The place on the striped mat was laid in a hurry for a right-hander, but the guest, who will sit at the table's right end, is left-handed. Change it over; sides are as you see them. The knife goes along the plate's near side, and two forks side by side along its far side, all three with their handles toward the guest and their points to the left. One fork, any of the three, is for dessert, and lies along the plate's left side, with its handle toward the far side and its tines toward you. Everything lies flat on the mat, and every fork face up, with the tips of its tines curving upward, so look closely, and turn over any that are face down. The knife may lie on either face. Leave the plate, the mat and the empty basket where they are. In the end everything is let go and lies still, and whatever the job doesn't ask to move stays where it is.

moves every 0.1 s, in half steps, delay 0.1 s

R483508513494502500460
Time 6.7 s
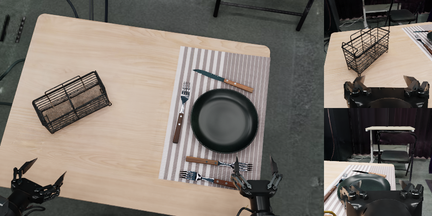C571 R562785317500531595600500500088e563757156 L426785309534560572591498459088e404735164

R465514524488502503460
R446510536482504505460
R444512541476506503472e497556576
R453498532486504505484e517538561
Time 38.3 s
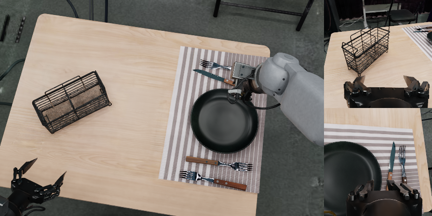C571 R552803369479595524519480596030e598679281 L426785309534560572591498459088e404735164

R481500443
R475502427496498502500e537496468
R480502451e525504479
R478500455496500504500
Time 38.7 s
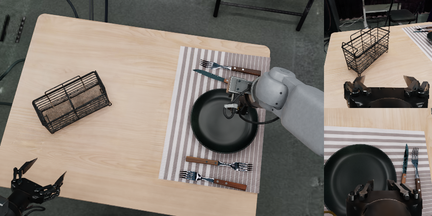C571 R548802357478595522519482597030e603677276 L426785309534560572591498459088e404735164

R475500441
R471500427496498502500
R480500453
R484500453496498502500
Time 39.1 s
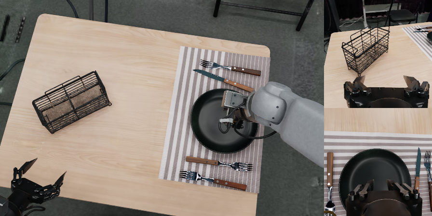C571 R544803347476595520518485597030e606676273 L426785309534560572591498459088e404735164

R481498443
R475500427496498502500
R480502451
R484504455
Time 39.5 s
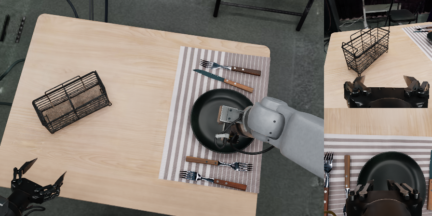C571 R540803336475595517518487598030e609676269 L426785309534560572591498459088e404735164

R482506445498500502500
R475508431
R484506453
R486516465e492490506
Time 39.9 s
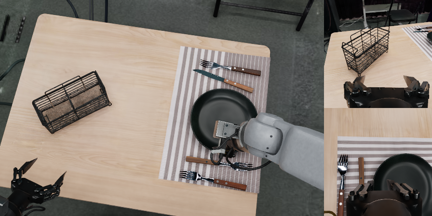C571 R537804327474595517518488598030e611676267 L426785309534560572591498459088e404735164

R491522472498500500500e487492513
R493522472
R493516482
R495518480
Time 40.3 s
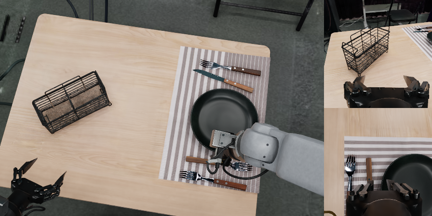C571 R535807323474595517518488598030e610675268 L426785309534560572591498459088e404735164

R495514482e488492511
R495512484e487488513
R497510488
R497510488
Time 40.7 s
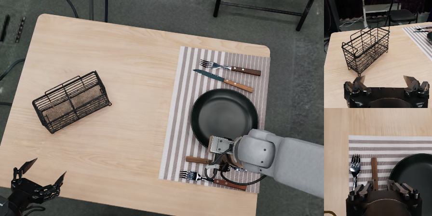C571 R535810320474595516518488598030e609675270 L426785309534560572591498459088e404735164

R495510488
R498508490e492494508
R500504494e492492506
hold
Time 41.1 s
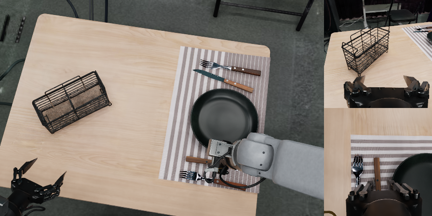C571 R534811318474595516518489598030e608675271 L426785309534560572591498459088e404735164

hold
hold
R502506500494498500500
R504510500492496502500
R506512506494496500500
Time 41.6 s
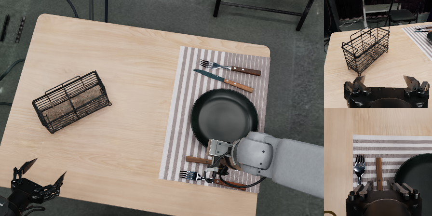C571 R534812318472595512516492598030e607675272 L426785309534560572591498459088e404735164

R508518500494498500500
R504518500494496500500
R506516500494498500500e489502513
R504514502
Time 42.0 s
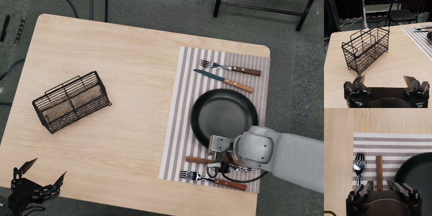C571 R534814318472596508514496599030e605676273 L426785309534560572591498459088e404735164

R506516500498498500500
R504516500
R504516500
R502518500
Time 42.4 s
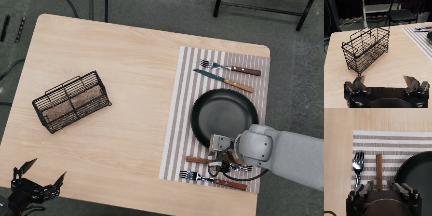C571 R535817318471596507513497599030e604677275 L426785309534560572591498459088e404735164

R502516498
R502514500
R502514500
R502510500
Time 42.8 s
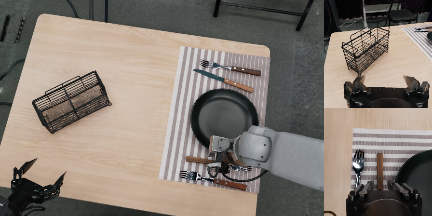C571 R535819318471596507513497599030e604678276 L426785309534560572591498459088e404735164

R502506500
hold
hold
hold
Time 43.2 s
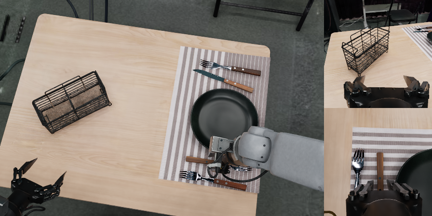C571 R535820318471596507513497599030e604679276 L426785309534560572591498459088e404735164

hold
R500502500498500500471
R500504500498500500471
R500504500500500500482
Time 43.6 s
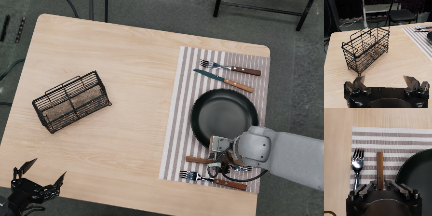C571 R535820318471596506513497599014e603679276 L426785309534560572591498459088e404735164

R498502500500500500488
R498500498500500500488
R498500498500500500488
R500496498
R500490498
R500484498
R500480502
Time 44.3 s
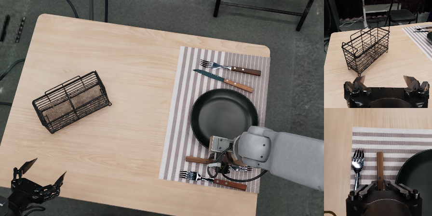C571 R535819318472596507513497599014e604678276 L426785309534560572591498459088e404735164

R500486500
R500492500
R500496500
R500496500
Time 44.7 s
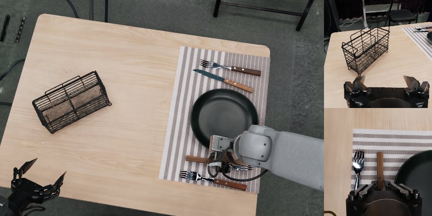C571 R535818318471596507513497599014e604677275 L426785309534560572591498459088e404735164

R500496500
R500496500
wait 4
R500490500
R500482500
R500476502
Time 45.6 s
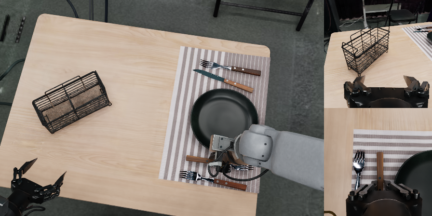C571 R535816318472596507513497599014e604676275 L426785309534560572591498459088e404735164

R498474502
R496470506
R494468508
R491470518500508500490
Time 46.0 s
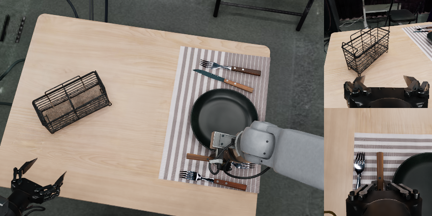C571 R535810319472596506513497599014e605673273 L426785309534560572591498459088e404735164

R487474527500514500490
R484480537502522500490
R482484543502528500490
R482490539500530500490
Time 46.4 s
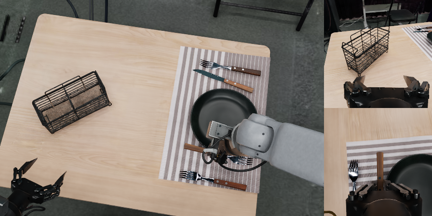C571 R532805326473596511532498595014e603672274 L426785309534560572591498459088e404735164

R484494537500532500490e481498517
R486496535500532500490e475492519
R489498533500532500490
R491498532502532500490
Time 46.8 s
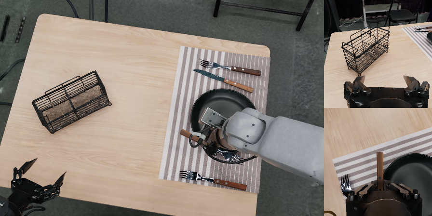C571 R529804332476596516552498586014e600672277 L426785309534560572591498459088e404735164

R487500529502532500490e473494521
R485502527500532500490e463484526
R491500530500532498490
R494498534502532500490
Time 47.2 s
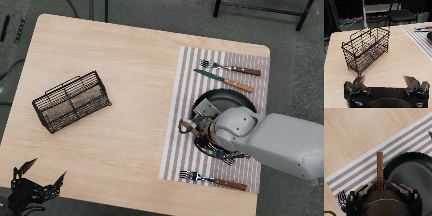C571 R527804337481596521571499570014e596671281 L426785309534560572591498459088e404735164

R487500529502532500490e467494522
R485502527500532500490e457488526
R489500531500530498490
R494498534502534500490
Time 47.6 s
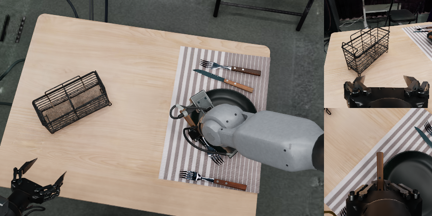C571 R525804342487596525586499551014e590671285 L426785309534560572591498459088e404735164

R487500531502534500490
R487504529500532500490e469510521
R485502531502532500490
R488502535502532500490
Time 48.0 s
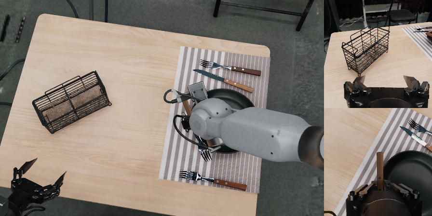C571 R523804348493596528596498528014e585674288 L426785309534560572591498459088e404735164

R485504531500532500490
R486506537500534500490e495554514
R484506537502532500490e501570512
R482512537500534504490
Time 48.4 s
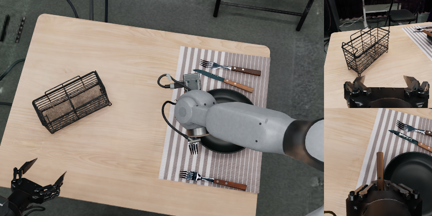C571 R520805355501596529600498505014e581681292 L426785309534560572591498459088e404735164

R484512537500532502490
R489506529500520500490e494556506
R493510520500512500490e506564500
R495520514500510502490
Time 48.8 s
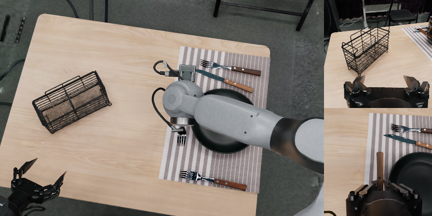C571 R518806360504596528599499489014e579691293 L426785309534560572591498459088e404735164

R495518514500508500490
R497514512500506500490e500550498
R497512512500506500490e506560494
R496516506498508502490
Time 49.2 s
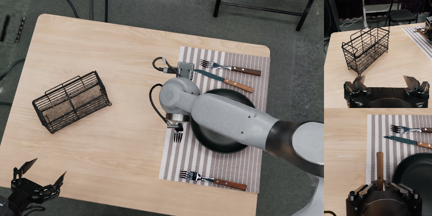C571 R517809362505596528599499485014e578699293 L426785309534560572591498459088e404735164

R494512510500508500490
R496510510e496540496
R498508504e502536494
R500508498
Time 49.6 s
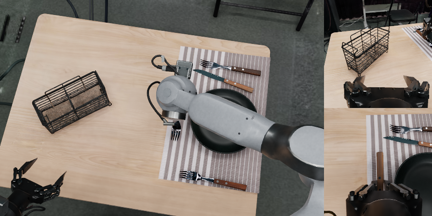C571 R516811364506596528598499482014e578705293 L426785309534560572591498459088e404735164

hold
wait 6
R500506500
R500512500
R500514498
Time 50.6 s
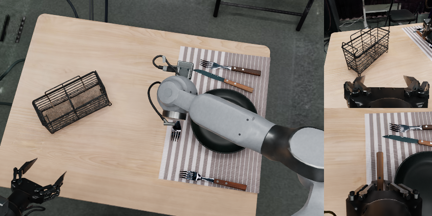C571 R516812364507596528598499481014e578709292 L426785309534560572591498459088e404735164

R498514498e504534492
R500516500e506540490
R498516496
R502512500
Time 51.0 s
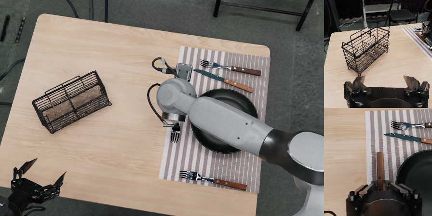C571 R516815364506596528598499481014e578712291 L426785309534560572591498459088e404735164

R500512500
R498514500
R498514498e500522494
R500516500e500524494
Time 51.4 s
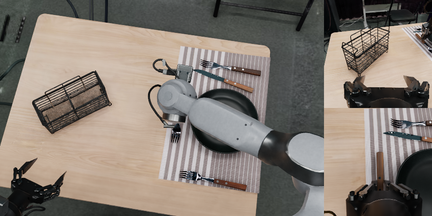C571 R516817364507596528598499482014e578714291 L426785309534560572591498459088e404735164

R498516498
R500512500
R496510500
R498506498
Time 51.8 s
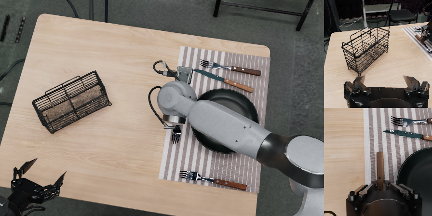C571 R516820364507596528598499481014e578717290 L426785309534560572591498459088e404735164

hold
hold
hold
R498502500500500500517 L524504499500504502460
R498502500500500500517 L548506496498506502460
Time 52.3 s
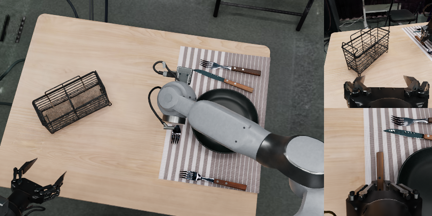C571 R516820364507596528598499481015e578717290 L427786309534561572591499458078e402735164

R498482500500500502514 L570506495498512502460
R500462500 L576506497498516504471e455484522
R500454504 L570508495498514504483e447482526
R508454510502492500500 L572510491496516504493
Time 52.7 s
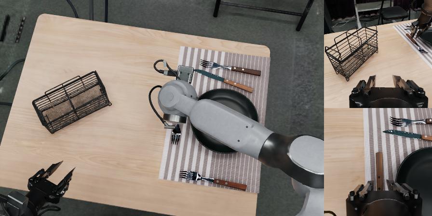C571 R516815364506596528598499481029e580715290 L441787309538562568587501451032e397735168

R521456511500484498500 L576510491496518504500
R529454515500482498500 L580506494498520506500
R515470511502488500500 L550504498500514504500e452492540
R517484511500486500500 L550502498498516502500e442490553
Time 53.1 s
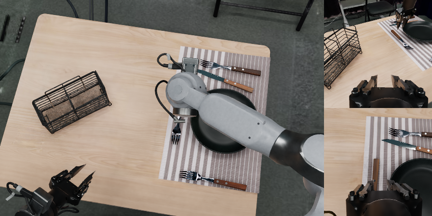C571 R521808366504596529600499491029e584710289 L454789308543565563581503441031e389736176

R523490511498476500500 L562510493496520506500
R535486518500476498500 L576508495496524508500
R527490513502488498500 L550502496498516504500e457502564
R521494511500484500500e508460502 L548500500500516504500e434478591
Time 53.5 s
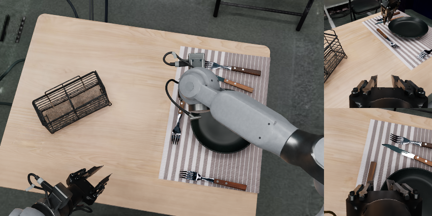C571 R525806368500596528600498505029e588706288 L465790306548568555573505431031e378736192

R523494511500476500500e510448502 L562510495496522508500
R537490518502476496500 L570510493496526508500
R535492516500476498500 L568510493496526510500
R531496515498472498500e481406513 L572510493496528510500e461452694
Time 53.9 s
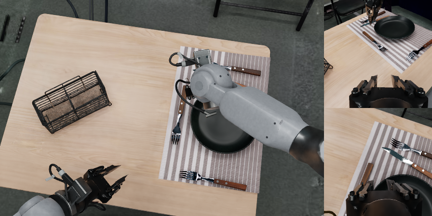C571 R527806369493596527597500524029e589697288 L478792305552572545561505421031e366730218

R535492518502476496500e477416513 L560510495498526510500
R535492518502476496500 L558508499498526510500
R535496514500472496500 L568508499498528510500e521466663
R531494515500478496500e482462505 L558508503498526510500e529458653
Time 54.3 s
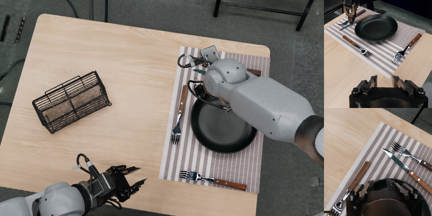C571 R533806371489596525590499544029e586685290 L491794303555576534546506412031e365723250

R529494517500478498500 L564510503499528512500e545452662
R529494519502472498500 L572510503499530514500e563450665
R531496519502476498500e478472507 L566508503501528512500e566454641
R529496517500478498500e470470509 L560508507501526512500
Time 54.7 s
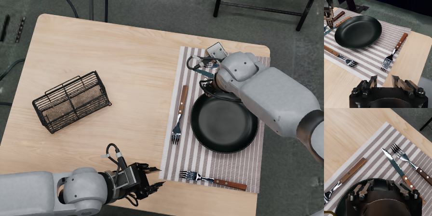C571 R538806373485596522581499559029e583681290 L504796302555581522529506404031e375716277

R533494519500474496500 L564510503498524510500
R533494521502476498500 L562508503498524508500
R533496521502478498500 L562510501498524508500e586456584
R527498519500476498500e480500509 L566510503498522510500e596454582
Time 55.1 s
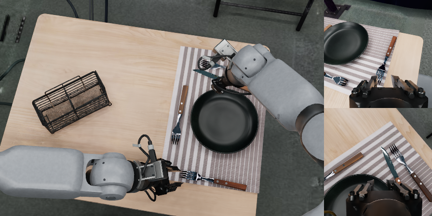C571 R543805376483597519568498574029e580678292 L517798301553584510512505401031e391710296

R529500519500476498500e480504509 L568510503498522510500
R535502518502476498500 L568510505498522508500
R537504518502476498500 L568512503498520508500e600466552
R535504518500476498500 L570512505500520508500e604460545
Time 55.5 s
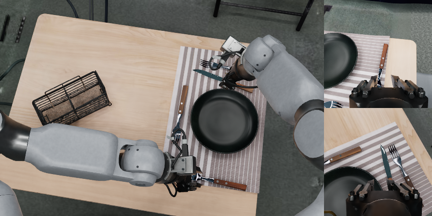C571 R549806378480597515552497585029e577680293 L532800300549587500495503400031e409704309

R521502515500486498500 L542506506500512506500
R527512519502490498500e504538504 L542510506500508504500
R533524519500482500500e502556504 L554518498498512504500e585474522
R535528520500484502500 L564518497498514506500e599464522
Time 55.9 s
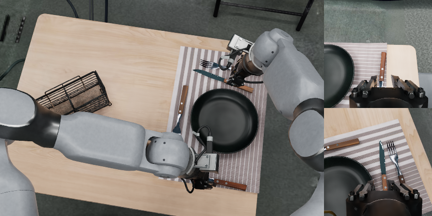C571 R553809380478597511540498592029e576686294 L543802299546589494486501401031e424699314

R531518521502490498500 L540514508500510506500
R513506513 L528518509502506502500
R502500506 L522526505e550478504
L520526497498504502500e554472504
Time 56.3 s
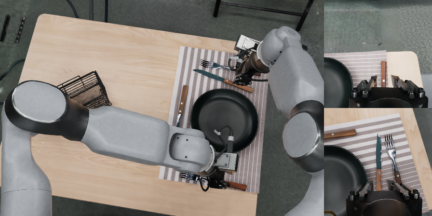C571 R557811383479597511536497593029e575693295 L551805299544589491480500402031e437695317

Re510508496 L512522503500504504500
Re512508495 L512516507
L510514502500502500500
L508514498e530484499
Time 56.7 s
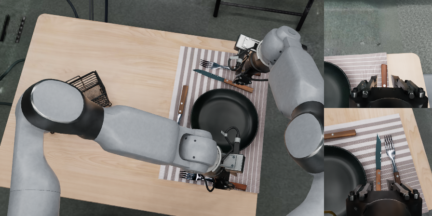C571 R557811383478597511536497593029e576693295 L553809300543590491478500402031e445693317

L508512500e532480499
L506510504502502502500
L508510504
L506508502
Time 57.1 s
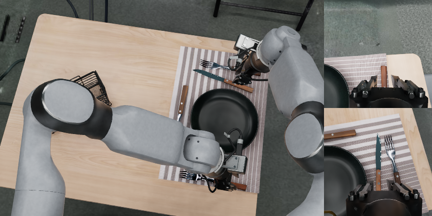C571 R557811383479597511536497593029e576693295 L555811300542590491478500403031e448691317

L502504500
hold
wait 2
R500504500 L500506498500502502500
R500508500 L500512498
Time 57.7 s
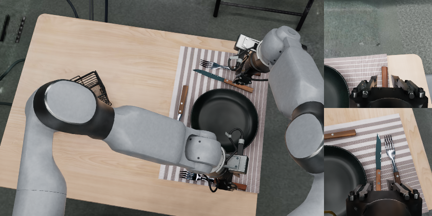C571 R557812383479597511536497593029e576694295 L555811300542590490477500403031e449692317

R500510500 L500514498
R498508502 L498516498
R496508502 L500514498
R496508502 L500514500
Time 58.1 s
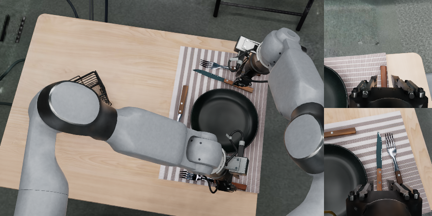C571 R557814382479597511536498593029e576696294 L555815299541590490477500403031e451693317

R498508504e506516498 L500514500
R498508504e506518496 L500514500
R496508502 L500514500
R500508502 L500514502
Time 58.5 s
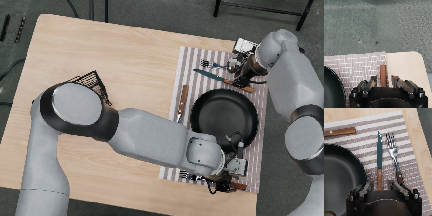C571 R557816382479597511536497593029e577698294 L555817299541590490477500403031e451695317

R500508502 L500514502
R498508502 L500514502
R498508502 L500512500
R498506504 L500510500
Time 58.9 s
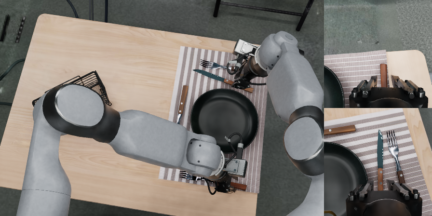C571 R557818382479597511536498593029e577699294 L555819299541590490477500403031e452697317

R498504504 L500508500
R498504504 L500508502e492516500
R498504504e506514498 L500508502e492516500
R498504504e506514496 L500506500
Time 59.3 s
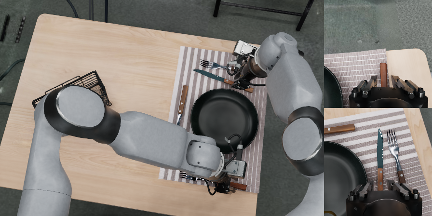C571 R557819382479597511535497593029e576701294 L555821299541591490476500403031e452699317

R496504502 L500506502
R500504502 L500506502
R500504502 L500508502
R500504502 L500510500
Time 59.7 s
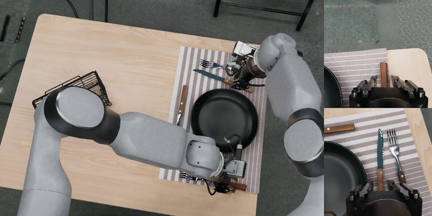C571 R557820382479597511536497593029e577702294 L556822299542590490477500403030e451700317

R500500500 L500500500
R500500500 L500500500
hold
hold
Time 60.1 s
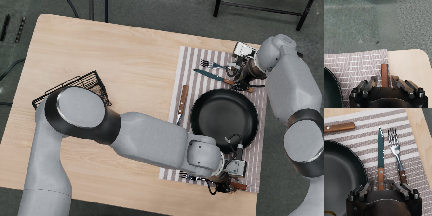C571 R557820382479597511536498593029e577703294 L556822299542590490477500403030e452700316

R500498504
R500498504
R498500506500500500471 L494500500500500500470
R496500508500500500471 L492500498500500500470
R496502504500500500482 L494500500500500500481
